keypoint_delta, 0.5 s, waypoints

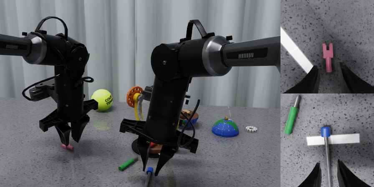R 23 342 580, -17 97 17, 96 20 -21, 19. L -167 357 730, -11 96 25, 72 -10 69, 24. Camera 391, 0 32 95, 100 0 0

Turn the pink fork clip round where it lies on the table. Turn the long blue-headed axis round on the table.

R496505506502497515512497516 L500500500497500497503500503
